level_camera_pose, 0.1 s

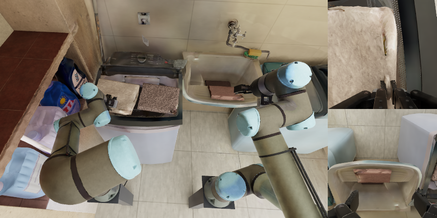R 388 644 490, 1 89 46, -100 -1 5, 88. L -307 930 574, 4 96 29, -20 29 -94, 10. Camera 1059, 2 85 52, 100 -2 0
R597661372501589546400499505088 L423732393504596529480529406010

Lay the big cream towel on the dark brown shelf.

L423731394505595532481533407000
